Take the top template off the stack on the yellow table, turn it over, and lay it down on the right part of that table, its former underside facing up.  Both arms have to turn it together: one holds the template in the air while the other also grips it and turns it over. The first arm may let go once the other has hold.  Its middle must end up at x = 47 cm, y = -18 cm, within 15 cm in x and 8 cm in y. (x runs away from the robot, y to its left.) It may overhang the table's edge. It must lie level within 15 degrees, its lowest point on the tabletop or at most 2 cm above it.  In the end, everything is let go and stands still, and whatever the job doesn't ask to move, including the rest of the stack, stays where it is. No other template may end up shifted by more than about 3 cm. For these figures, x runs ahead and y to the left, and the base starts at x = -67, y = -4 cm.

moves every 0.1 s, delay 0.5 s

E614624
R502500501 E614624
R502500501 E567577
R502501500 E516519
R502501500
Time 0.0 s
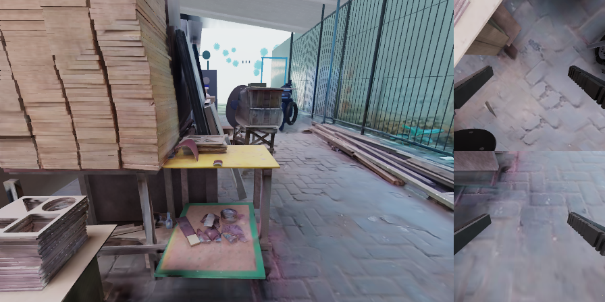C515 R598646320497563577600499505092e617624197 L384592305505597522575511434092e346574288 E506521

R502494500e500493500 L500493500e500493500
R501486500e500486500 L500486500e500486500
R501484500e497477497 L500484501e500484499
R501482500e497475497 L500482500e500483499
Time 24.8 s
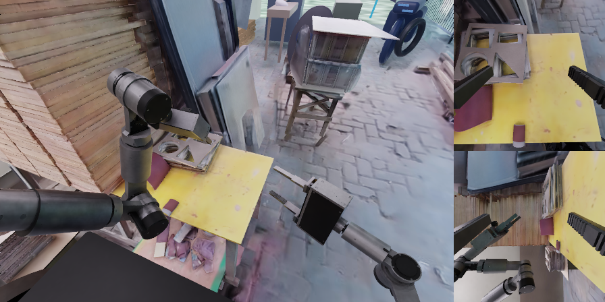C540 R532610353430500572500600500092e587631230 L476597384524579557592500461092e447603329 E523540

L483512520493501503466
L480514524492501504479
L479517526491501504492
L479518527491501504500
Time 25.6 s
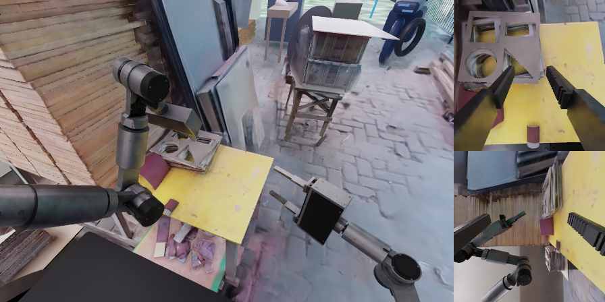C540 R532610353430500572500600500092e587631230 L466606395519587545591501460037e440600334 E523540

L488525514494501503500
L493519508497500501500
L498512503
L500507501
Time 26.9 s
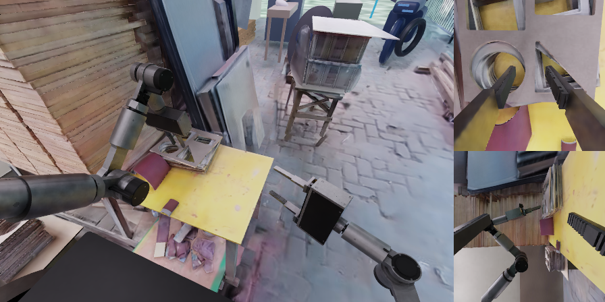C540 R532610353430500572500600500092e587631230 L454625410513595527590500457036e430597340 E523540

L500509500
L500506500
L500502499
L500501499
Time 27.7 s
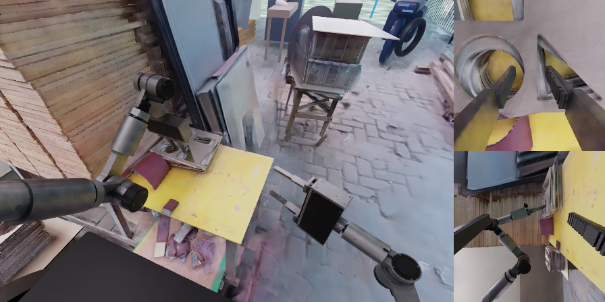C540 R532610353430500572500600500092e587631230 L454632410513596526590500456036e429600338 E523540

L500500500500500501464
L500500500500500500476
L499500500500500500488
L500499500500500500487
L500500500500500500487
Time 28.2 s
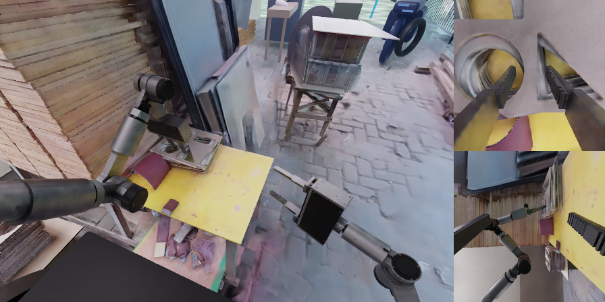C540 R532610353430500572500600500092e587631230 L454632410512596526590500456025e429600338 E523540

L500493500
L501486499
L506475495
L510468491
L522468482501503500490
L531470473501505500490
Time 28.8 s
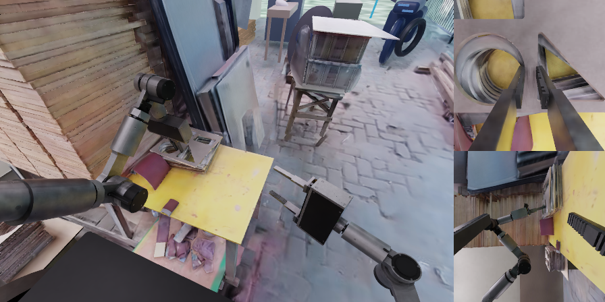C540 R532610353430500572500600500092e587631230 L454631410512596526590500456013e429599338 E523540

L536479468500508499490
L538486466500510499490
L539491465500510500490
L539494464501510500490
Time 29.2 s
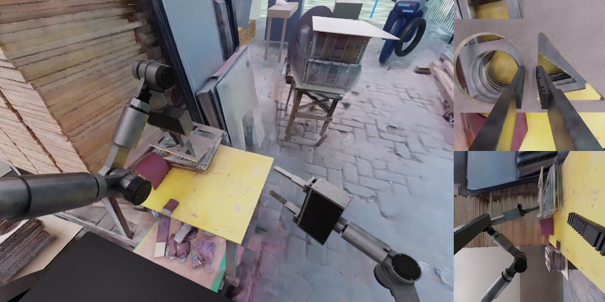C540 R532610353430500572500600500092e587631230 L459619405512596526589501455013e434595340 E523540

L539496464501511499490
L540498464500511499490
L535499469500509500490
L529499473500508500490
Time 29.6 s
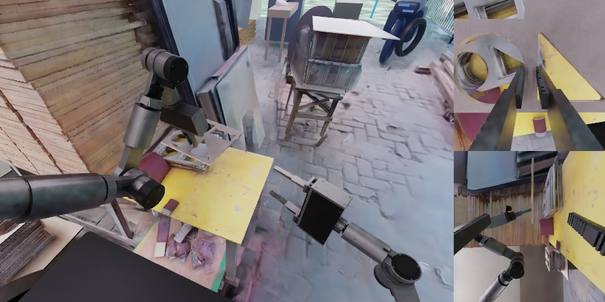C540 R532610353430500572500600500092e587631230 L476612391517595525582500443013e444594337 E523540

L520500481500506499490
L513500488500503499490
L506500494
L502500498
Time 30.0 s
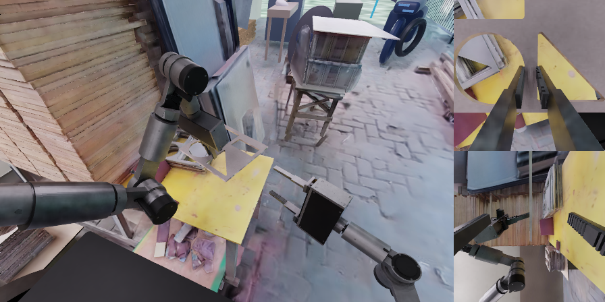C540 R532610353430500572500600500092e587631230 L492611376520595522572501431013e454595331 E523540

hold
hold
hold
R496500504500500500478
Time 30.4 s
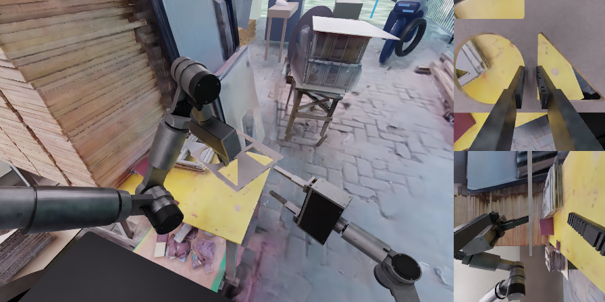C540 R532610353430500572500600500092e587631230 L498611370522595521568500427013e458596328 E523540

R493501508500500500478
R489500512500500500468
R486500515500500500476
R484499516500500500472
R484499517501500500481
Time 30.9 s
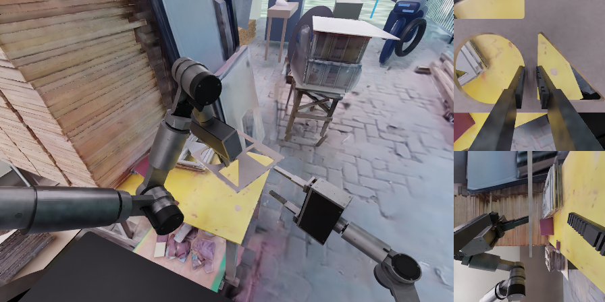C540 R531611354430500572500600500083e587631231 L498611370522595521568500427013e458596328 E523540

R488499513501499500481
R491498509500499501487
R495498505500500500469
R499499501500500500472
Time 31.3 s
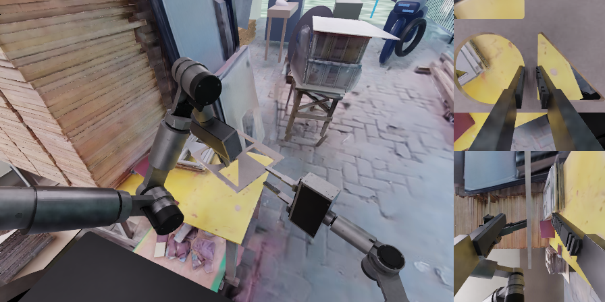C540 R526611360430500572500600500045e584629235 L498611370522595521568500427013e458596328 E523540

R500500500500500500483
R500500500500500500495
R500499500500500500495
R500500500500500500495
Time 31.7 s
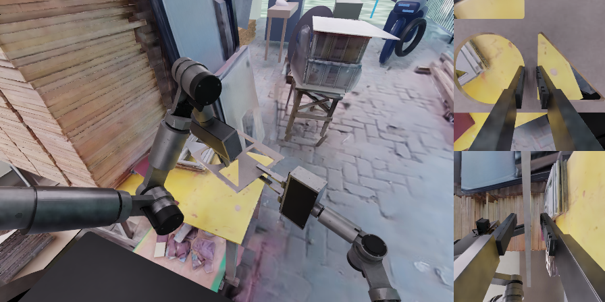C540 R521611364430500571500600500017e581627239 L498611370522595521568500427013e458596328 E523540

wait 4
L500499500500500500522
L500499500500500500522
L500500500500500500515
hold
hold
hold
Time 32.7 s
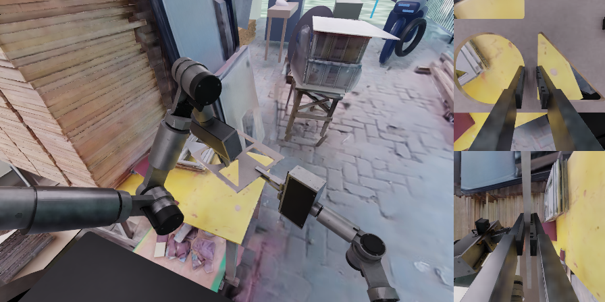C540 R521611364430500571500600501006e581627240 L498611370522595521568500427019e458596328 E523540

hold
L499494500
L499489500
L498480502
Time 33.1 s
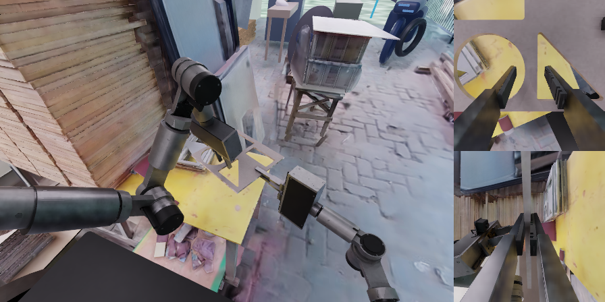C540 R521611364430500571500600500006e581627240 L498611370522595521568500427034e458595328 E523540

L496473504501500499500
R500499499497500503495 L492468507504500497500
R500499498495501505495 L488467510505500496500
R500500496491501509495 L484470514504500495500
R499500495488500513495 L481472516504500495500
R500499494484501518495 L478475517505500495500
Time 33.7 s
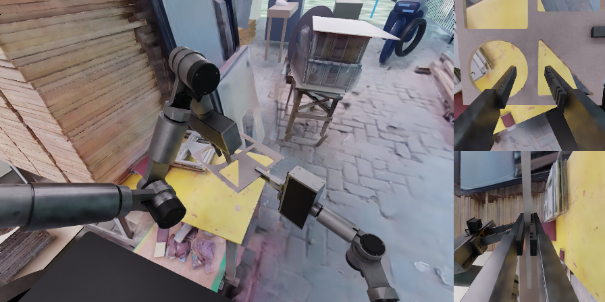C540 R521611364430500571500600500006e581627239 L497603371523595522569500427034e459591330 E523540

R500500493480501521495 L476478518505500495500
R499500491477501525495 L477482518504500496500e477492516
R499500490474501529495 L479485517503500497500e476493515
R498500489474501529495 L484490512502500498500
